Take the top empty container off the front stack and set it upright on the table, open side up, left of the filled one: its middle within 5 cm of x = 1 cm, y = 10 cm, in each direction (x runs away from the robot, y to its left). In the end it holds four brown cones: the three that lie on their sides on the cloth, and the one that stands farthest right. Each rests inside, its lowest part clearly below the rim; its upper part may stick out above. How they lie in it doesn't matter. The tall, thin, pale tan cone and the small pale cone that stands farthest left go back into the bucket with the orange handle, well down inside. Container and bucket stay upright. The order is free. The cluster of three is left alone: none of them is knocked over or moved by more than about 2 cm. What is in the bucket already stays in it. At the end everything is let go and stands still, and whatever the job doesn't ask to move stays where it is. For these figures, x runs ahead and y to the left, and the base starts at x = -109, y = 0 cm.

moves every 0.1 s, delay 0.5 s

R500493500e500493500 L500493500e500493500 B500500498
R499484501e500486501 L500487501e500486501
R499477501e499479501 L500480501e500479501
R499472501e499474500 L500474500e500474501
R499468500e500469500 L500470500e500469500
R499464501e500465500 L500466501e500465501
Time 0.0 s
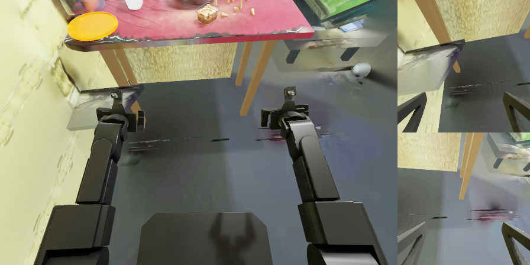C561 R572633344508555583599486500099e578607227 L432634344489556582599517502099e429607227

R499462501e499462500 L501462501e500461501
R500456502e499458500 L501459502e501458501
R500455502e499454500 L500458501e501454500
R501455502e499450500 L500459501e501450500
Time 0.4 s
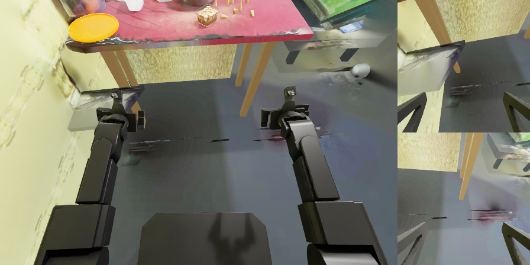C561 R572633344508556583599486500099e578607227 L432633344489556582599517502099e429606227

R501455502e498446500 L501459502e503446500
R499454502e497442500 L501459502e504443500
R498454503e496439500 L502459501e505439500
R498454503e494435500 L501459501e506435499
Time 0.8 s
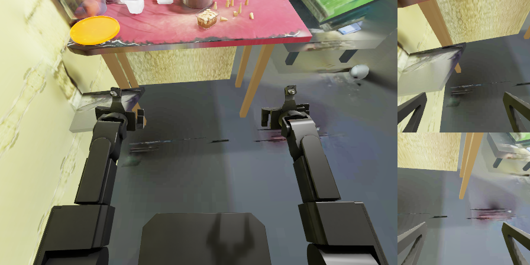C561 R572628348508557582599486501099e579604231 L433628347488557581599517503099e429604230

R499460503e493439499 L502466502e508439499
R499466504e492442499 L501473502e509443498
R499465503e492438499 L501471501e510439499
R499469503e492441499 L501474501e510442499
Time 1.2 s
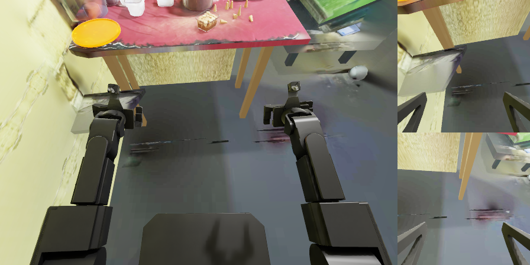C561 R576630348507557582599486501099e585609232 L437630346487557581598517504099e433609229

R499465503e492437499 L501470501e510438499
R499468503e492440499 L501474500e510441498
R499464503e492436499 L501469501e510437499
R499467503e491439499 L501473501e510440499
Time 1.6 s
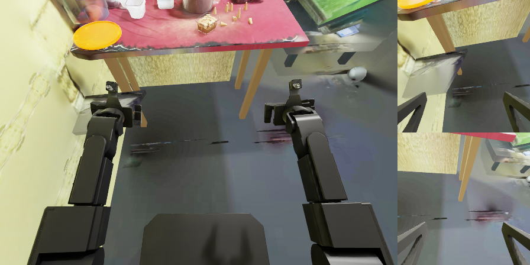C560 R569624347508556582599486500099e578605231 L430624346488556582598517503099e424604230

R499469503e491442499 L501475501e510443499
R499466503e491438499 L501472501e510439499
R499469503e491441499 L501474501e510442499
R499465503e491437499 L501470501e510438499
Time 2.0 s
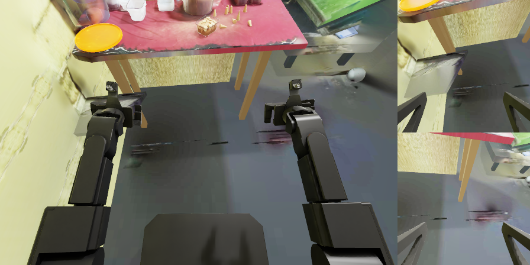C561 R573624349509557582599486499099e580605232 L433624348488556582598517502099e427604232

R499468503e491440499 L501474501e510441499
R499464503e491436499 L501469501e510437499
R499467503e491439499 L501473501e510440499
R499469504e491442499 L501475501e510443499
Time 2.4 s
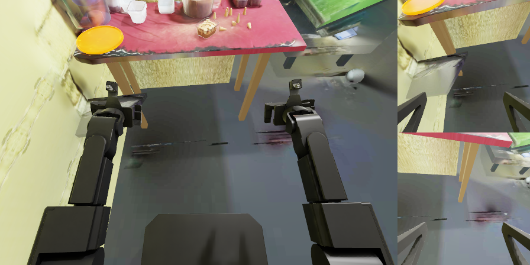C560 R567627353507556582599486502099e578608237 L428627349486556582598517504099e425608233

R499466503e491438499 L501472501e510439499
R499469503e491441499 L501474501e510442499
R499465503e491437499 L501470501e510438499
R499468503e491440499 L501474501e510441499
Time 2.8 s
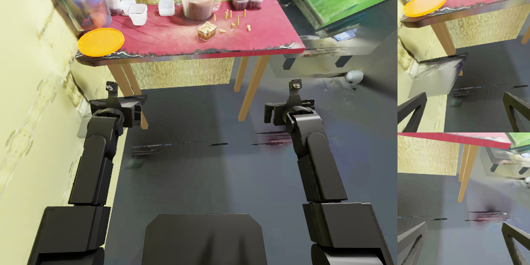C561 R573625348507557582599486501099e582606232 L433625346487557581598517503099e429606230

R499464503e491436499 L501469501e510437499
R499467503e491439499 L501473501e510440499
R499469504e491442499 L501476501e510443498
R499466503e491438499 L501472501e510439499
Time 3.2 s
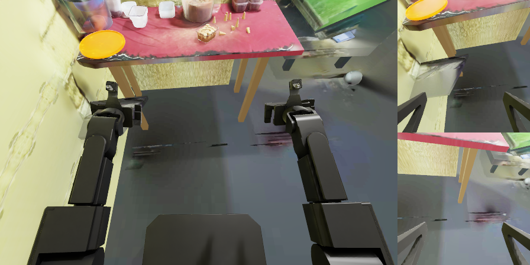C561 R571622348507556582599486501099e580603232 L431622346487556582598517503099e427603229

R499469503e491441499 L501474500e510442499
R499465503e491437499 L501469501e510438499
R499468503e491440499 L501474501e510441499
R499466503e491438499 L501472501e510439499
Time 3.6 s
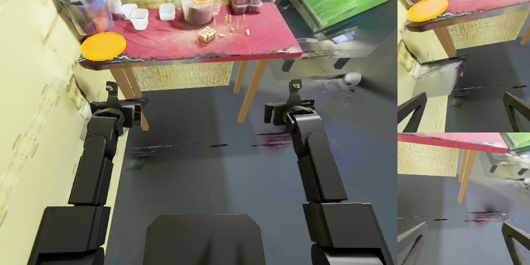C561 R571622350507556582599486501099e581603234 L432622347487556582598517504099e428603231

R499469503e491441499 L501475501e510442499
R499472503e491444499 L501478501e510445499
R499475503e491447499 L501481501e510448499
R499478502e491450499 L500483500e509451499
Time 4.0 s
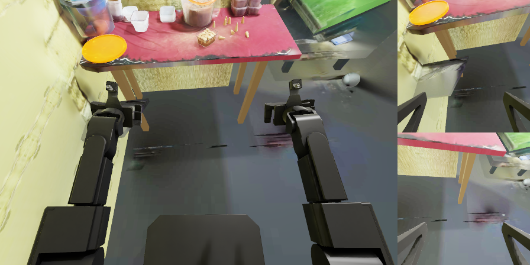C560 R573625348508557582599486501099e582606232 L434625346487556582598517503099e429605230

R500480502e492453499 L499485500e508453499
R501483501e493456500 L500485500e508456499
R500482501e493459499 L501484500e508459499
R499482501e493462499 L502484499e508462499
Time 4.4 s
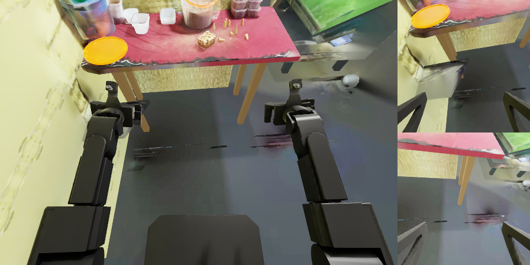C560 R573623350508555583599486500099e581605233 L433624348488555583598517503099e428605232

R498482501e493465499 L501483500e507465499
R497483500e494467500 L499483500e505467499
R498483500e495470500 L499483500e504470499
R500483500e497473500 L499483500e503473499
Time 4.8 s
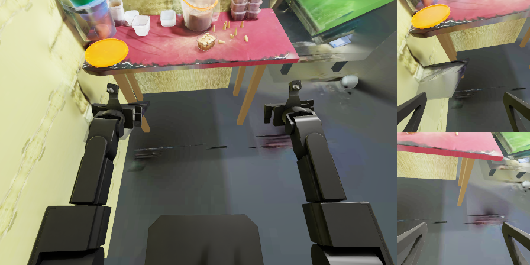C561 R572627352507555583599485502099e582606235 L432628348487556582598517504099e429606231

R500484500e497475500 L499483500e503475499
R501483500e498478500 L499483500e502478499
R502483500e499481500 L499483500e501481499
R502485500e500484500 L500485500e500484500
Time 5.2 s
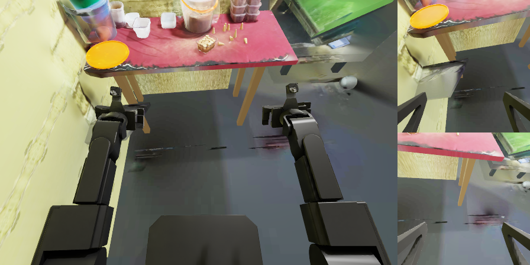C561 R574629347507555583599485501099e582606230 L435630345488556582598517503099e431605228

R502488500e500487500 L500488500e500487500
R502491500e500490500 L500491500e500490500
R502494500 L500494501
R501496501 L500496501
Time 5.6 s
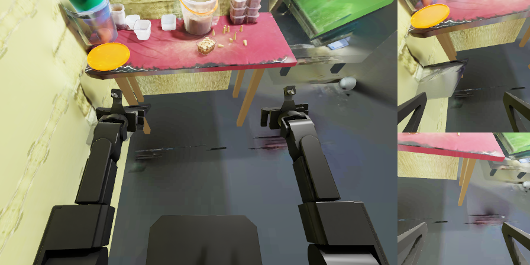C560 R573630347507556583599486501099e582605230 L435631345488556582599517503099e432605228

R502497501 L500498501
R501497501 L501498500
R501497501 L501498501
R501497501 L501498501
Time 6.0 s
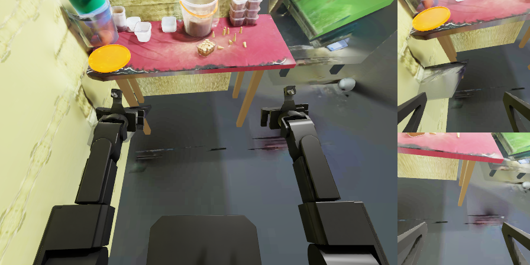C561 R573632347506556583599486503099e583607231 L434633344487556582598517504099e433607227

R501497501 L501498501
R501498500
R501498500
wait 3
B505500500
B510500500
B515501500
B518501500
B520501500
B520502500
B520502500
B520502500
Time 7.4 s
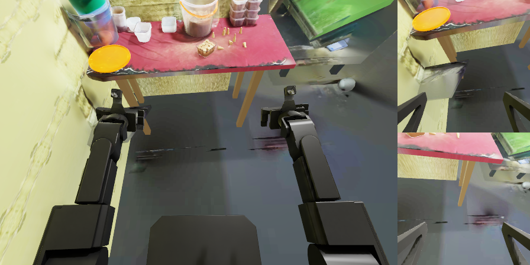C561 R573633348506556583599486503099e583607232 L434634344487556582598517504099e433607228

B521502500
B521502500
B521503500
B521503500
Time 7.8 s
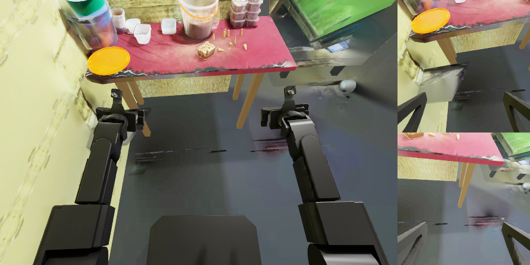C561 R571631352507556583599486501099e579606235 L432632350488556582598517503099e429606233

B520503500
B520503500
B520502500
B520502500
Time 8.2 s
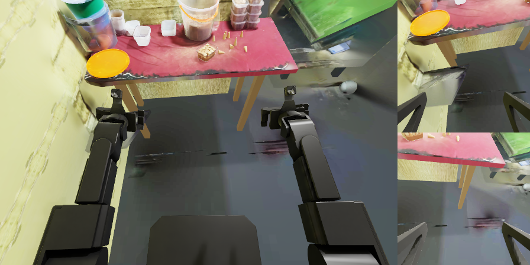C561 R573631350507556583599486501099e581606233 L434633348488556582598517503099e432606231

B520502500
B521502500
B521503500
B521503500
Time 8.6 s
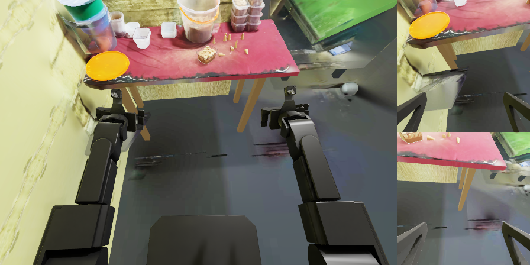C561 R572637350507556583599486502099e581612233 L433638347487556582598517503099e431612230

B520503500
B520503500
B520502500
B520502500
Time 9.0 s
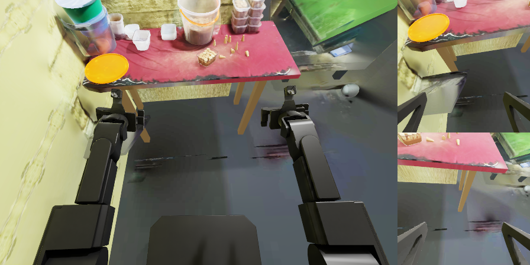C560 R570632348507556583599486501099e578607231 L431633345488556582598517503099e428606228

B520502500
B521503500
B521503500
B521503500
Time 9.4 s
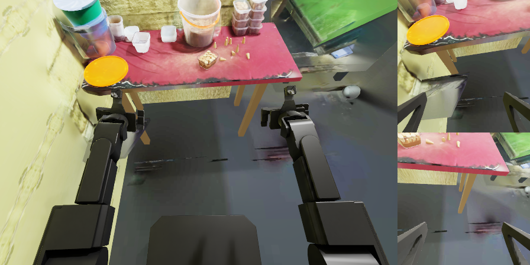C561 R571632349507556583599486501099e579607233 L433633348488556582599517503099e429607231

B521503500
B520502500
B520502500
B520502500
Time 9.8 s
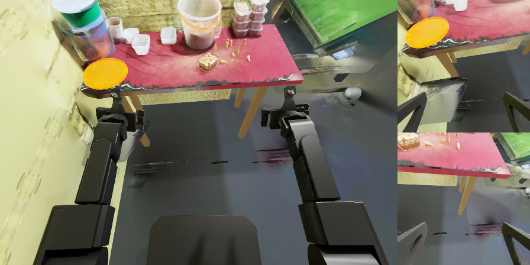C560 R569629354506556583599486502099e578604237 L430630351487556582598517504099e428604234

B520503500
B520503500
B521503500
B521503500
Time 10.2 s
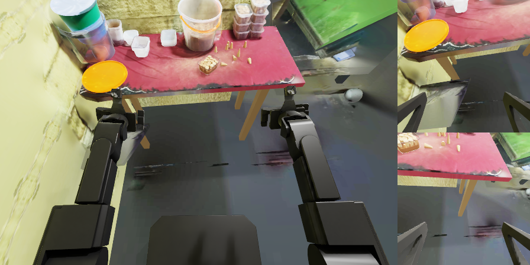C561 R568631351507556583599486502099e576606234 L429633348488556582598517503099e427606232

B521502500
B521502500
B520502500
B520502500
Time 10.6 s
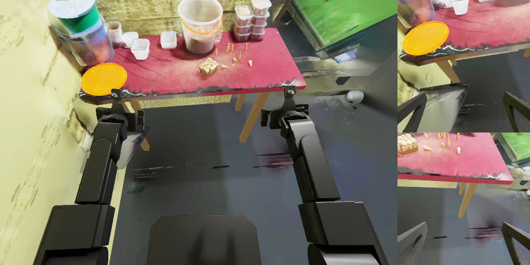C561 R572631351507556583599486501099e580606234 L433633349488556582599517503099e430606232

B520503500
B520503500
B520503500
B520503500
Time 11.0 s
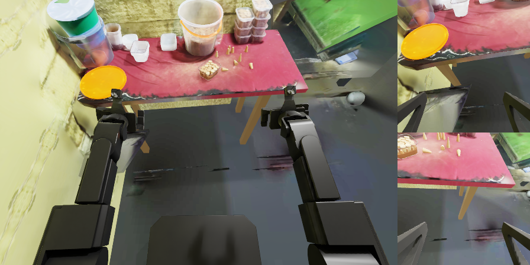C561 R574631351507556583599486501099e582606234 L435633349488556582598517503099e433606232

B520502500
B521502500
B521502500
B521503500
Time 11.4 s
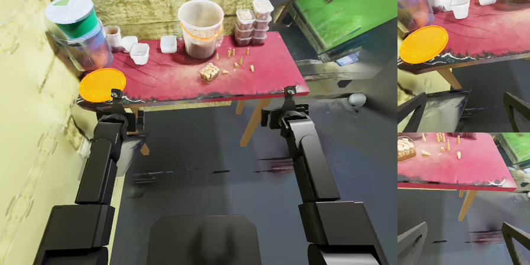C561 R573635348507556583599486501099e581610231 L434636346488556582599517503099e431609229

B521503500
B520503500
B520503500
B520502500
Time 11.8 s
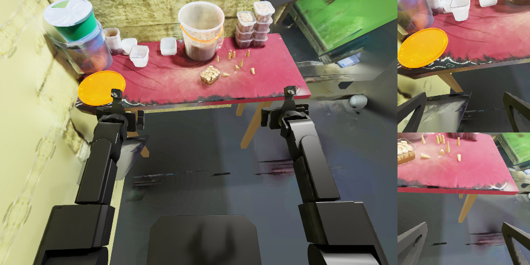C561 R570630350507556583599486502099e579605233 L431631348488556582598517503099e429605231

B520502500
B520502500
B521503500
B521503500
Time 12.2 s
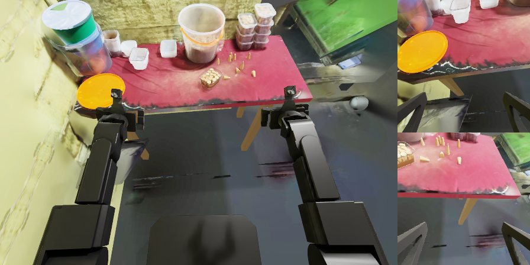C561 R572627349508556583599486500099e579602232 L433628348489556582599517502099e429602231

B521503500
B521503500
B520502500
B520502500
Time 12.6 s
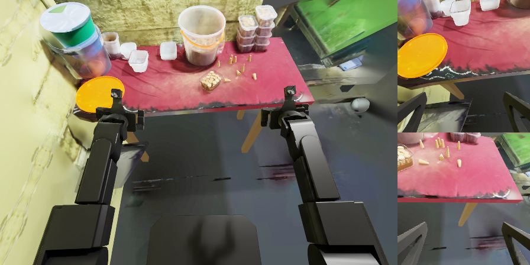C561 R574631354507556583599486501099e582606237 L435632352488556582599517503099e432606235

B520502500
B520502500
B520503500
B521503500
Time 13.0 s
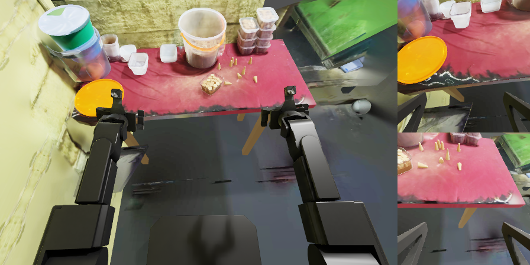C561 R575631351506556583599486502099e584606234 L436633347487556582598517504099e435606231

B521503500
B521503500
B521502500
B520502500
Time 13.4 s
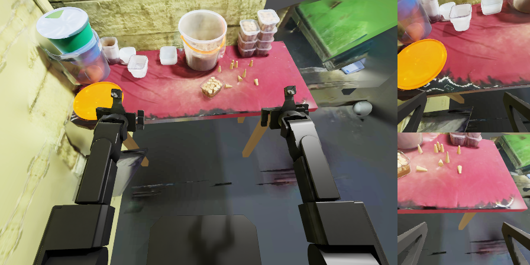C561 R571631349507556583599486501099e579606232 L433632347488556582599517502099e429606230

B520502500
B520503500
B520503500
B520503500
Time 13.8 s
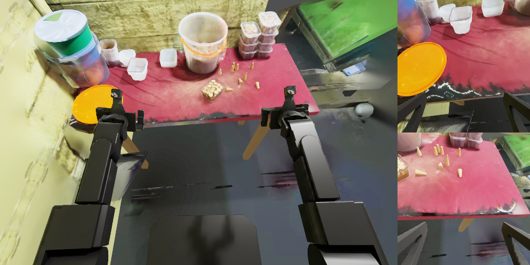C561 R567630349507556583599486502099e576605232 L429631346487556582598517503099e426605229

B520503500
B521502500
B521502500
B521502500
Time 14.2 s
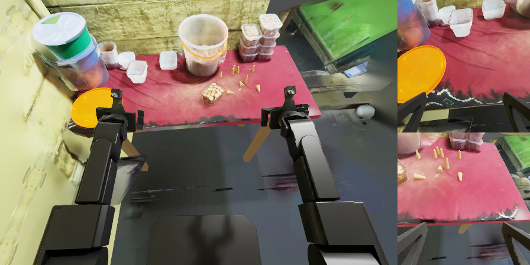C561 R570631350507556583599486501099e578606233 L432632348488556582599517502099e428606231

B521502500
B520503500
B520503500
B520503500
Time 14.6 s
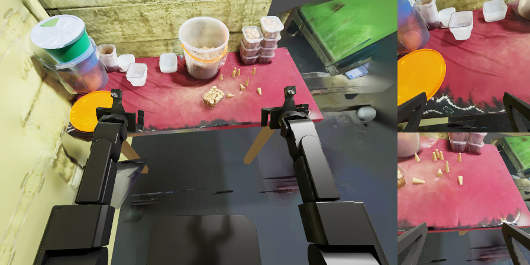C561 R573632349508556583599486500099e579607232 L434634349489556582599517501099e429607232

B520503500
B520502500
B520502500
B520502500
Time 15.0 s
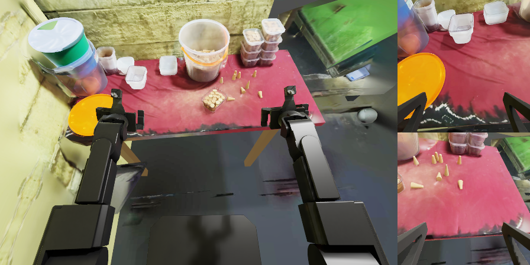C561 R570631351506556583599486502099e579606234 L432632348487556582598517504099e430605231

B521503500
B521503500
B521503500
B521503500
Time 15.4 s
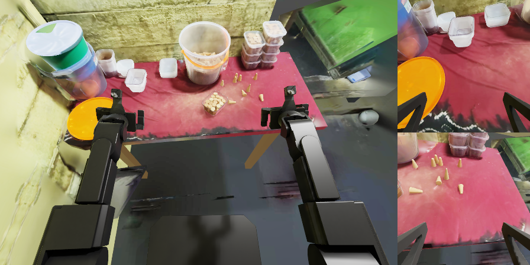C560 R573630352507556583599486502099e581605235 L434631349488556582598517503099e432604232

B520502500
B520502500
B520502500
B520502500
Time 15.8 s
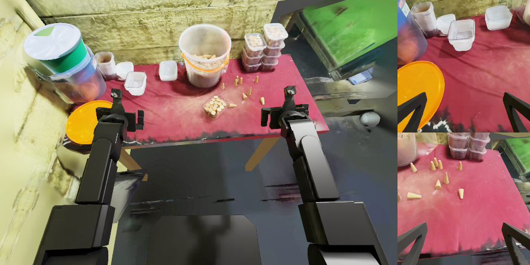C560 R572633357505556583599486503099e583608240 L433634352486556582598517505099e433608235

B520503500
B521503500
B521503500
B521503499
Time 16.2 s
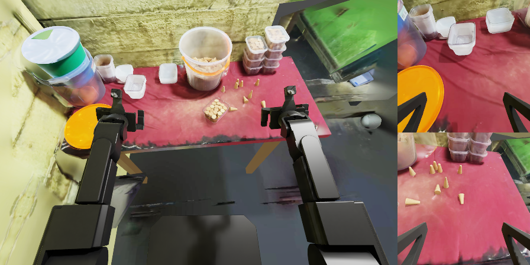C560 R570628346507556583599486501099e578603229 L431629345488556582599517503099e428603228

B521502500
B520502500
B520502500
B520503500
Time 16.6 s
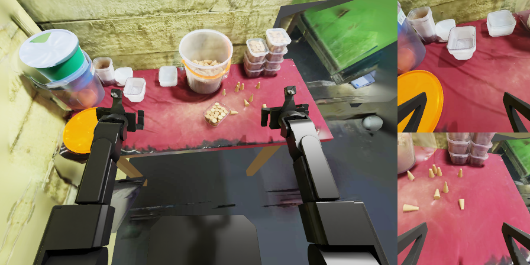C561 R574633349507556583599486501099e582608232 L435634347488556582599517503099e432607230

B520503500
B520503500
B520503500
B520502500
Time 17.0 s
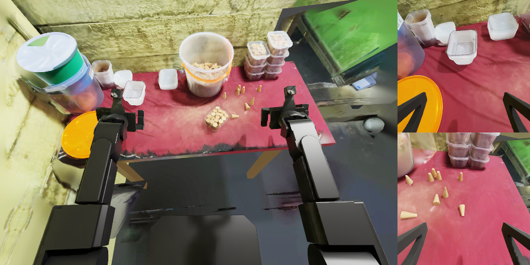C560 R570631350506556583599486502099e579606233 L431632346487556582598517504099e429606230

B521502500
B521502500
B521503500
B521503500
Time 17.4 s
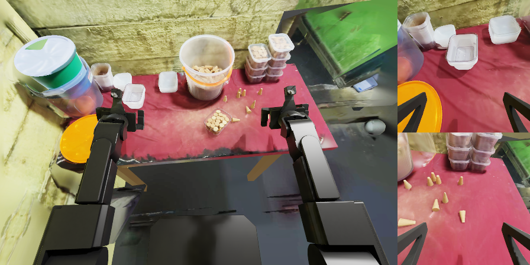C561 R571632351507556583599486502099e580607234 L432633348487556582598517503099e430607231

B520503500
B520503500
B520502500
B520502500
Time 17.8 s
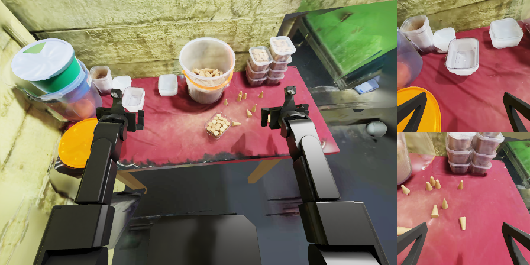C561 R570632351506556583599486502099e579607234 L431633347487556582598517504099e429606230

B520502500
B520502500
B521503500
B521503500
